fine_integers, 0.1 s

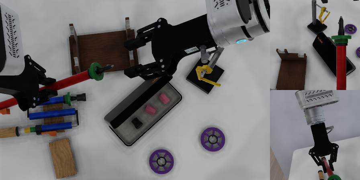R 371 -13 287, 1 85 -53, 97 -13 -20, 43. L 369 138 202, 1 -50 -87, -100 0 0, 15. Camera 152 22 924, 25 -4 -97, -16 -99 0
37061,-1265,28711,-17598,-13777,-7704,4303,36928,13783,20246,19324,-19268,5202,1471

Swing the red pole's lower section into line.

37005,-443,28349,-17566,-13803,-7691,4418,36938,13787,20249,19337,-19278,5210,0
